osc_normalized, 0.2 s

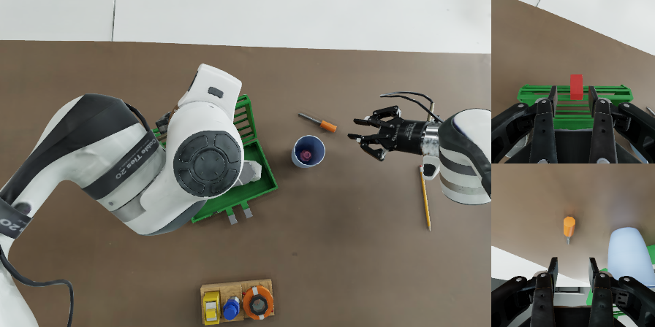R 666 -295 96, 30 68 -67, -93 37 -3, 39. L 658 95 265, 47 19 -86, 40 -92 2, 41. Camera 449 0 875, 16 -2 -99, 2 -100 2

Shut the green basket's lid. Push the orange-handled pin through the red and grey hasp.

[0.014, -0.032, -0.083, 0.055, -0.003, -0.029, 0.13, 0.045, 0.014, -0.051, 0.001, 0.004, -0.002, 0.04]
